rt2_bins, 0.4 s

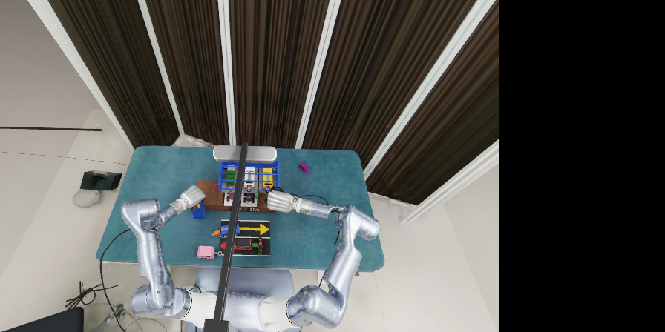R 456 -124 247, 50 5 -87, -10 100 0, 30, tips -22 97 108, -39 121 132, -34 77 77, -48 82 64, -65 80 58. L 456 247 111, 0 0 -100, 79 -61 0, 12, tips -6 102 109, 12 111 143, 13 82 72, 32 78 72, 49 80 66. Camera -93 -35 1273, 56 3 -82, 5 -100 0

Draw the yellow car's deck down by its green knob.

0 133 128 120 128 128 128 168 128 128 128 128 128 128 128 128 128 128 128 128 128 128 128 128 128 128 128 128 107 255 128 128 128 128 128 128 128 128 128 128 128 128 128 128 128
